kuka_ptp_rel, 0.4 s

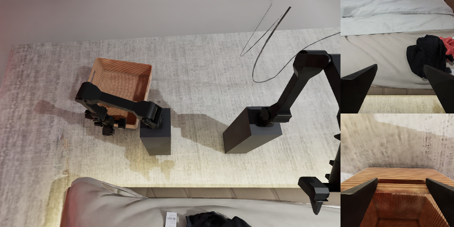R joints -107 172 74 7 6 -99, -106 -536 126, -10 4 -99, -14 -99 -3, 86. L joints -1 70 75 -45 1 0, 352 241 754, 77 -3 -64, -3 -100 1, 86. Camera 299 -188 1341, -36 1 -93, 2 100 0

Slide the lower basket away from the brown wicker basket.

R: PTP_REL {A1 -4.28, A2 0.03, A3 0.90, A4 -0.34, A5 -0.24, A6 -4.72}
